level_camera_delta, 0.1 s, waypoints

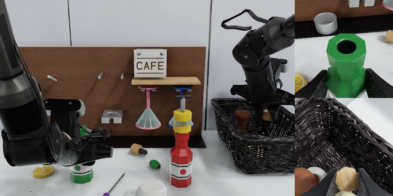R 308 252 726, 41 80 44, 72 1 -69, 26. L -143 288 585, 7 48 87, 100 1 -9, 44. Camera 355, 0 28 96, 100 0 0

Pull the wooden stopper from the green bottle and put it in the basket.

R503539503500500500487 L505501500502503500488
